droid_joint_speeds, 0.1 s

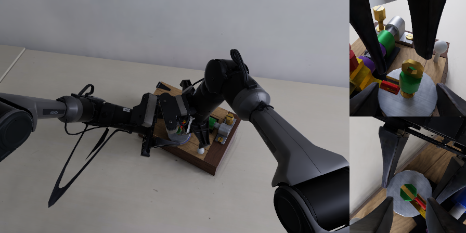R joints 30 121 -103 17 63 -93, 388 -8 150, 10 35 -93, 87 43 25, 32. L joints -13 126 -70 87 -59 -25, 394 12 105, 15 -92 -37, -96 -4 -28, 60. Camera 9 -63 697, 59 12 -80, 20 -98 0

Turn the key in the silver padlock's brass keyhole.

[0.00, 0.02, 0.03, 0.00, -0.04, -0.01, 0.69, 0.00, 0.00, 0.00, 0.00, 0.00, 0.00, 0.81]
